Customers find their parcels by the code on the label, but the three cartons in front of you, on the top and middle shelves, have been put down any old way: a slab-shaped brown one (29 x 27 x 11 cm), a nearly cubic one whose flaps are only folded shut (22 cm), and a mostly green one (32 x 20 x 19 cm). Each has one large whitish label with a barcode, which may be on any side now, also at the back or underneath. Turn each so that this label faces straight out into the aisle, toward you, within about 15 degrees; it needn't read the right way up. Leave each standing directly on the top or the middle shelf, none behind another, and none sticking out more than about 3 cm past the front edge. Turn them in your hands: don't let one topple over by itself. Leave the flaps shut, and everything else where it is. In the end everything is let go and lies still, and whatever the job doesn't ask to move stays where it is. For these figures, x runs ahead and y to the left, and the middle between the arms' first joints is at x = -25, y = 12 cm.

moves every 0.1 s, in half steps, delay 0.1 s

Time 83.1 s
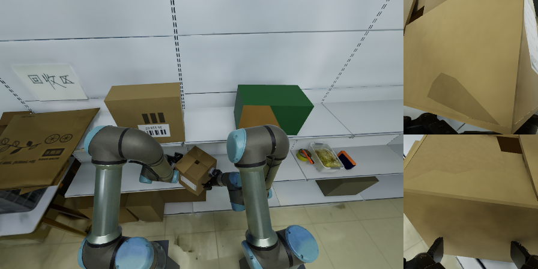C547 R506750378450576541556493583088 L465749406561575526455559433087

R496496499 L503500496
R496496499 L503500496
R496496499 L503502496
R496496501 L503502496
R496496501 L503500496
R496496499 L503500496
R500492510502488500500 L499498494500492500500
R502490521502480500500 L495496493500484500500
R503488527502478500500 L493494493500480500500
R501490527500480502500 L493496493498482498500
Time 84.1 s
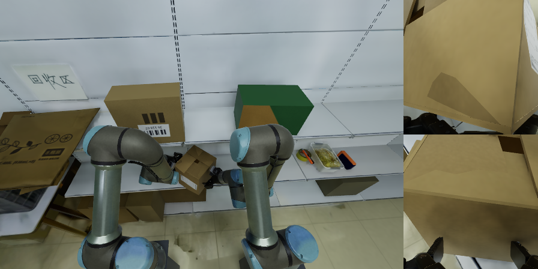C547 R507749381447577536549493587088 L463748405558575531461559429087

R503492529500478502500 L494498491498480498500
R502494531502474502500 L494500491498478498500
R500496531502474500500 L492502490500476500500
R500496531502474500500 L492502488500476500500
R500496531500476502500 L494502489500478500500
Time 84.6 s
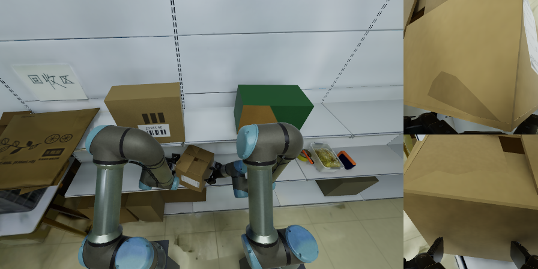C547 R508749387441577526532493594088 L461748404552575541474559424087

R500496531502476502500 L496502487498478498500
R498496530502476502500 L496502487498478498500
R496494530502476500500 L496502487498478498500
R497494526500478500500 L498502489500480500500
R497494524500480500500 L500502490500482500500
